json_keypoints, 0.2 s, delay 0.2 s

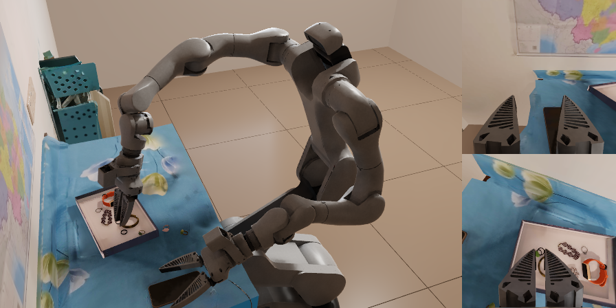R 508 -11 60, 27 10 -96, 39 -92 2, 22. L 423 336 96, 93 0 -38, 0 -100 0, 119. Base. Camera 525 1131 1060, -27 -78 -56, -95 33 0
{"right": {"points": [474.7, -23.0, 174.9, 499.3, 8.4, 59.8, 515.8, -30.7, 60.5]}, "left": {"points": [312.3, 335.4, 140.8, 423.8, 266.6, 95.5, 423.1, 405.4, 95.6]}, "base": [0.0, 0.0, 0.000]}

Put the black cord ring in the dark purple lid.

{"right": {"points": [485.8, -17.9, 161.3, 514.4, 13.5, 47.4, 529.7, -21.7, 48.0]}, "left": {"points": [312.4, 335.2, 141.0, 423.9, 266.6, 95.4, 423.0, 405.4, 95.6]}, "base": [-0.2, -0.1, 0.000]}
